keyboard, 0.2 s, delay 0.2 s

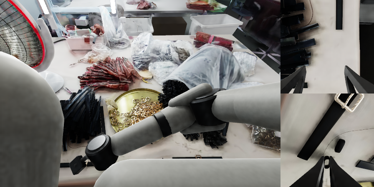R -136 571 210, -4 99 14, -61 -14 78, 8. L -388 487 204, 33 94 1, 3 0 -100, 59. Base. Camera 590, 0 72 69, 100 -1 0

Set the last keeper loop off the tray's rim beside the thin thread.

R> a1 z10
